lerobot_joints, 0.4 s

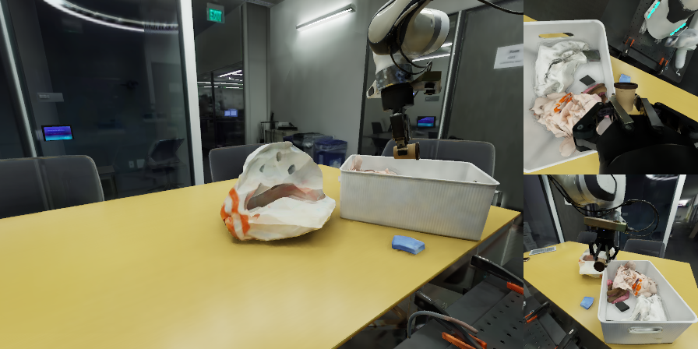R joints -20 -3 10 -130 -1 110 -37, 421 -77 225, -28 4 -96, -45 88 17, 40. Camera 2 560 341, 86 -45 -25, -46 -89 -1
{"j1.pos": -20.0, "j2.pos": -3.1, "j3.pos": 10.1, "j4.pos": -129.8, "j5.pos": -1.3, "j6.pos": 109.6, "j7.pos": -37.2, "grip.pos": 48}

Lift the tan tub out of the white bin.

{"j1.pos": -16.4, "j2.pos": -4.6, "j3.pos": 14.0, "j4.pos": -131.8, "j5.pos": 0.1, "j6.pos": 112.1, "j7.pos": -27.4, "grip.pos": 0}
